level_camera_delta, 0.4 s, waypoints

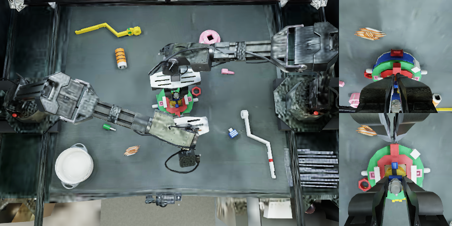R 22 893 274, 2 98 -21, -99 0 -11, 22. L 34 897 203, -5 91 41, -99 2 -17, 0. Camera 990, 0 97 24, 100 0 0

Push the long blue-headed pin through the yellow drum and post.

R499500499500500500513 L500500500500500500500
